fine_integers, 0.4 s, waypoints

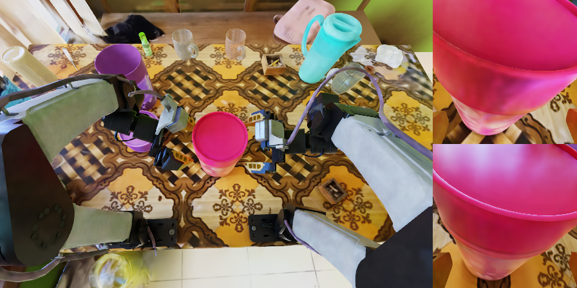R 203 -93 143, 16 88 -44, 97 -7 22, 94. L 208 51 141, -18 -88 -45, -97 8 23, 94. Camera 30 3 574, 37 -4 -93, -4 -100 2
20313,-9322,14258,-15491,-16516,-11868,9440,20793,5148,14115,15306,-14500,6882,9440

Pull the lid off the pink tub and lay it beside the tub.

20677,-8235,14745,-14882,-15974,-12457,9440,21190,4008,14552,14854,-13901,7635,9440
